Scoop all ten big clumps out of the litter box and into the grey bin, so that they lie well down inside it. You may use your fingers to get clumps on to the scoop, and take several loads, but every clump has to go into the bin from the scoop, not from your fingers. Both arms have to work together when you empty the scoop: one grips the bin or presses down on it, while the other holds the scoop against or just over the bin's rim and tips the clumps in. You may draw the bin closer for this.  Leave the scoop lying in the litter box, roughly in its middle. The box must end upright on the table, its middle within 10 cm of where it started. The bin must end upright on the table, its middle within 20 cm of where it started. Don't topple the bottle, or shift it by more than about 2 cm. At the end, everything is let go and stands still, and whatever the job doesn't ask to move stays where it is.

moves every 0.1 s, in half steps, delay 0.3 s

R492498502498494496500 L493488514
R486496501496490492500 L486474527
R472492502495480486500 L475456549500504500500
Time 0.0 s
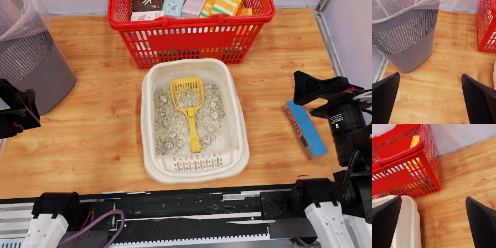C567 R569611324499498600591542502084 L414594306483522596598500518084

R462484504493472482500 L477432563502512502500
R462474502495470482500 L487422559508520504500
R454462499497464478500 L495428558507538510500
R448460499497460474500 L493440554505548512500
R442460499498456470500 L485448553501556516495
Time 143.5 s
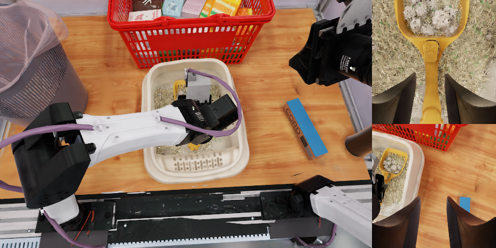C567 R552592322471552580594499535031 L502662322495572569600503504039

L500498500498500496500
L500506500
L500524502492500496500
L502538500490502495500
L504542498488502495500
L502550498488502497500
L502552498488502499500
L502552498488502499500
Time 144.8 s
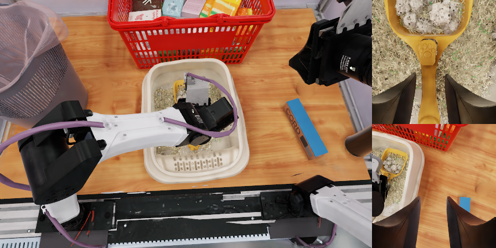C567 R552592322471552580594499535031 L502668323497574567600501504039

L498526496492502502500
L498518498492502502500
L498514498492502502500
L498514496492502502460
L498514496492502502460
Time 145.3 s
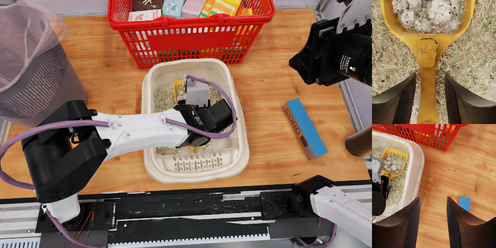C567 R552592322471552580594499535031 L502670323497574567600500504039

L498514496492502502475
L498514496492502502482
L498514496492502502482
L498512496492502502482
L500512496494502502490
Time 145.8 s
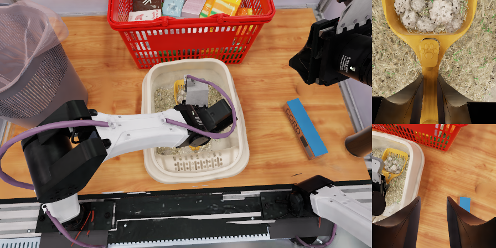C567 R552592322471552580594499535031 L502670323497574567600500504018

L500512496494502502490
L500510496
L500510496
L500510496
L500510496
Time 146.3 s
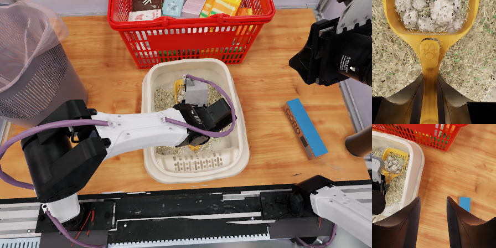C567 R552592322471552580594499535031 L502671323497575566600500505019

L500510496
L500510496
L500510496
L500508496
L500506496
L500504498
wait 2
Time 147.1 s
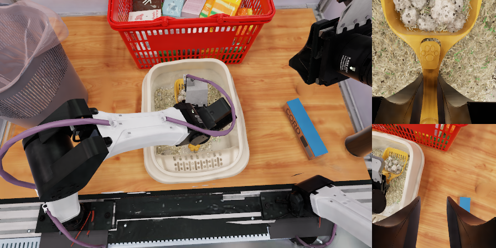C567 R552592322471552580594499535031 L502672322497576565600501504019

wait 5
L500494500502498500490
L498488498
L498474498500490500490
L496460498500484500490
L496444500496482498490
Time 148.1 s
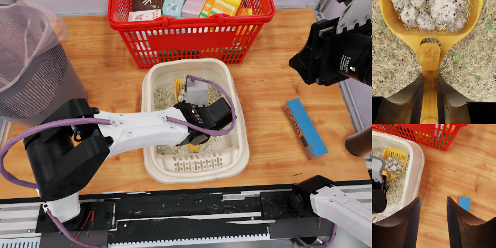C567 R552592322471552580594499535031 L502672322497576564600501504018

L498430502494482494490
L500422504490486493490
L496418506490488493490
L494414504492490494490
L492414498494490496490
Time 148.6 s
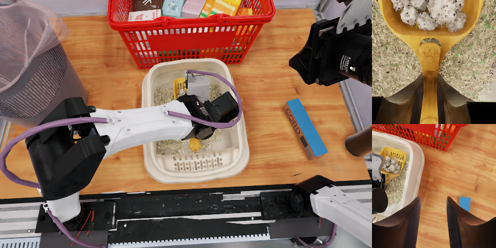C567 R552592322471552580594499535031 L502667321493580560600503507018

L493412484498492496490
L495406474502492494490
L492406466508494494490
L490396459512498493490
L484380461519506491490
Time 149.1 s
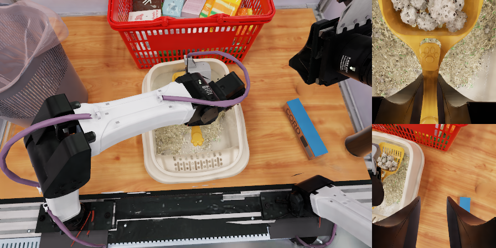C567 R552592322471552580594499535031 L503656321491585553599504510018

L476366471525514487490
L475384489525510487490
L462390496529514492490
L450402495528520498490
L450422493526520501490
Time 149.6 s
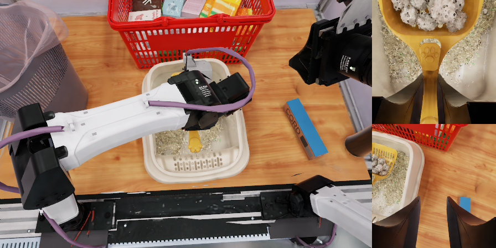C567 R552592322471552580594499535031 L501641313496584554600501504018

R484498501500496500495 L444414497526524497490
R468496500502492502495 L442408501526526495490
R464494502502492502500 L444414503524524495490
R444484501506488504494 L444412507523526491490
R427480508508486506494 L439418511521526491490
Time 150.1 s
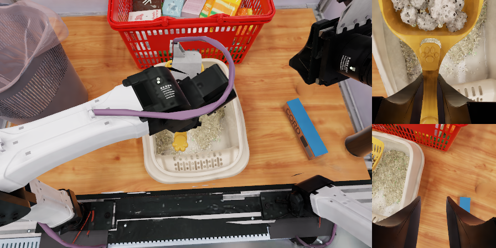C567 R551592322470552580594499535029 L493631310503581559600502492018

R411476511510484509500 L433424508516526493490
R407470513511484511494 L438422507517526491490
R409464515513486511495 L442420503515524491490
R409458513515484513500 L440424501512524493490
R437460515513492513500 L458444500510518495490
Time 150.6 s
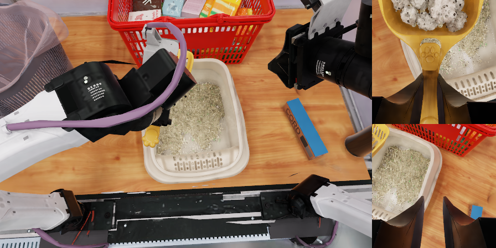C567 R538592320459552575588500548020 L481618310514577563597502476018

R435460512513490513495 L460436500512510493490
R429454510515488515495 L460422498513506489490
R407452507515482515500 L450406501515500487490
R427462508511488513500 L458416502515498487490
R429464510511488513500 L456416498515496487490
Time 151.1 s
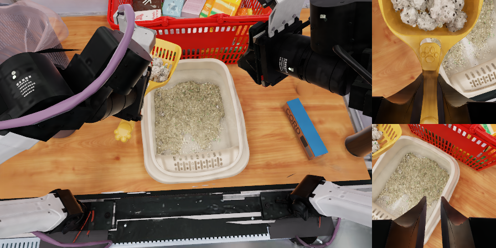C567 R523591322450549571582500558013 L471611310520577561594503465018

R425460508513486513500 L454420495513496491490
R410454505513480515500 L444414497513492491490
R426458504511484513500 L458426500515492491490
R426460504511482513489 L454436497512492493490
R420458502513480513489 L448444495510492493490
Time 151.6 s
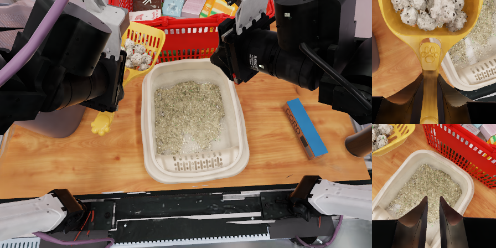C567 R507589322440545566574501567012 L462597310521574563594501467018

R402452499515474515495 L436434498510488493490
R422460498513478513500 L454440499513492491490
R420464498513480513500 L450452495512492493490
R418462495513480515500 L442468493510490495490
R400456493515478517500 L424470494510484495490
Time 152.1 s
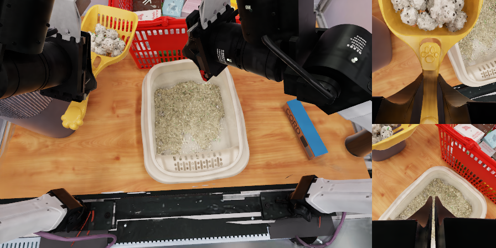C567 R495587323433541562568501573000 L452589309518574565596501473018

R420462494513482515500 L442466493512488493490
R420466492513484517500 L445464489515490491490
R418462490515484521500 L442468491515492491490
R402458489517484525500 L426470494514486493490
R420462490515486523500 L444472495516490495490
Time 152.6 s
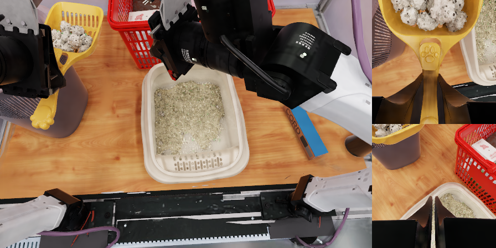C567 R480587323425536556560501580000 L440588309511575565598502482018

R418462492515486523500 L452474493516496497490
R418458492515488525500 L450476495516496497490
R402458489517486527500 L432478496514490497490
R421464488513488523500 L450478497516494499490
R421464488515488523500 L460478498516500499490
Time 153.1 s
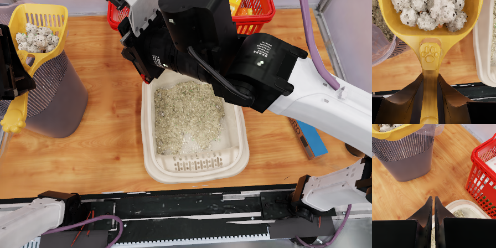C567 R466586322419526552554502584000 L426587307505575566600499494018

R421456488515488525500 L460478500516500499490
R405448485516484529500 L442480501516494499490
R423454486515486525500 L458480504514496503490
R421462486515486523500 L467482510514498503490
R421460484515486525500 L467484514514496505490
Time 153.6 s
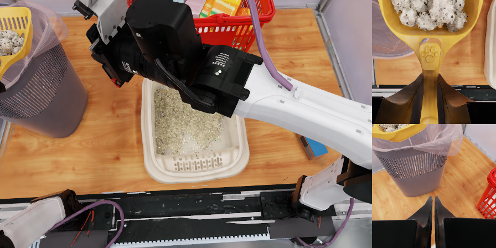C567 R451586321414517548549502587000 L411587305497575566600498508018

R405452483516484529500 L455484514516488503490
R425458480513486523500 L461484514514490505490
R425464484513488521500 L463486518514490505490
R423464488513488521500 L459490524514488505490
R414458491515488523500 L451490521514484505490
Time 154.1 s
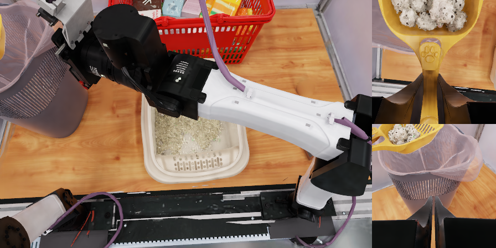C567 R435587320410507542543502590000 L402588304491576564599497517018

R408476497511490519500 L453490523514484507490
R410494505507492512500 L461488526514488507490
R424494506508494508500 L469486524516492509490
R432504506506494506500 L475484521516494509490
R440514505504494502500 L481484519516496509490
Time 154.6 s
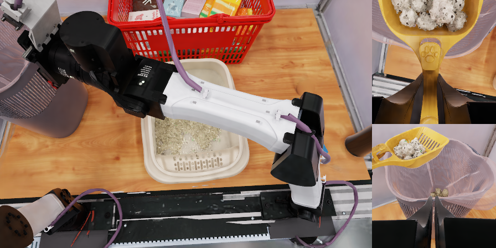C567 R422586322408498539539502592000 L396589304487577562597497525018

R456512498 L487482517516498509490
R472530492 L489482517516498509490
R487542487 L489480517516498507490
R493530486 L489480517516498509490
R495526486 L491478516516498509490
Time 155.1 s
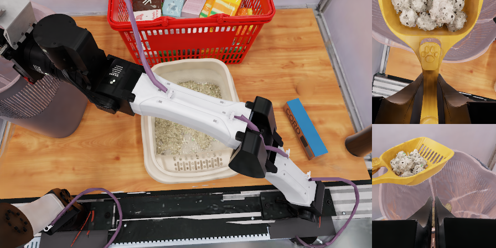C567 R409590326408494538538502592000 L394590305485577562596497527018

R499508484504496504500 L491478518516498509490
R501516484 L491480516514498507490
R501522484 L491480516514498507490
R501528484500496494500 L491480516516498509490
R501536484498496492500 L491478516516498509490
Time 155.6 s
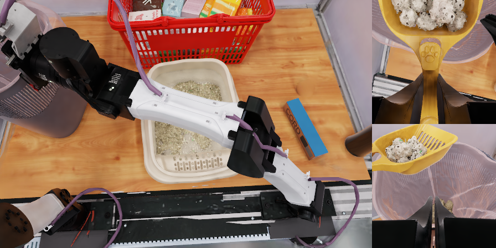C567 R408595326408493538538501592000 L394590305485577562596497527018

R501542484499496490500 L491480516516498509490
R499546484499496488500 L491478516516498509490
R499546484497496486500 L491478516516498509490
R499546486497496486500 L491478516514498507490
R499546486497496484500 L493478516514498507490
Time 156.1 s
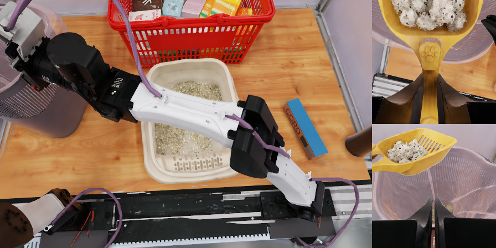C567 R409594326408488538538501593000 L394590305485577562596497527018

R497546486495496484500 L491478516516498509490
R497546486495498484500 L493478516516498509490
R497546486495496484500 L493478516516498509490
R497546486495496484500 L493478516516498509490
R497548486495498484500 L493478516516498509490
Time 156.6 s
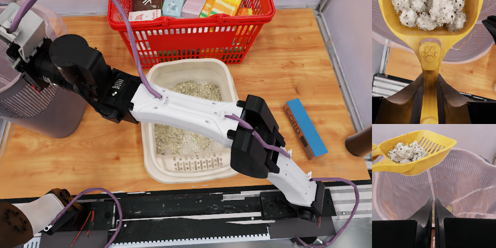C567 R409594326408486538538501593000 L394590305485577562596497527018

R497546486495496484500 L493478516516498509490
R497546486495496484500 L493478514514498507490
R497546486495496484500 L493482510512498507490
R497548486495498484500 L496488508508498504490
R497546486495498484500 L498492506
R499546486495498484500 L498494506
R497546486495498484500 L498496504
